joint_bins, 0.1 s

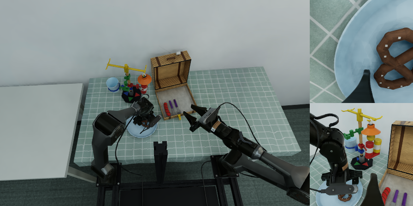R joints 42 43 -18 1 -10 -1, 205 -114 260, 75 64 -14, 64 -76 -7, 47. L joints -38 111 -64 12 47 89, 286 110 24, 11 11 -99, -67 74 1, 64. Camera -155 49 981, 50 -1 -87, -7 -100 -2

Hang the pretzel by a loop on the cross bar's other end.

128 128 128 128 128 128 121 128 128 128 128 128 128 167
